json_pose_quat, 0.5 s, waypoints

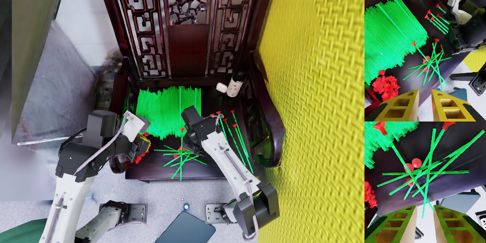R 253 -72 138, -3 16 -99, -48 -87 -13, 18. L 246 92 285, 33 -54 -78, -64 -73 23, 13. Camera 75 -45 906, 36 1 -93, -1 -100 -2
{"right": {"position": [0.253, -0.072, 0.138], "rotation": [0.076, -0.966, 0.245, 0.033], "gripper": 0.018}, "left": {"position": [0.246, 0.092, 0.285], "rotation": [0.215, 0.895, -0.296, 0.254], "gripper": 0.013}}

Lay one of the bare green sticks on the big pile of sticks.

{"right": {"position": [0.237, -0.052, 0.088], "rotation": [0.021, -0.952, 0.301, 0.047]}, "left": {"position": [0.188, 0.115, 0.288], "rotation": [0.191, 0.838, -0.401, 0.318]}}
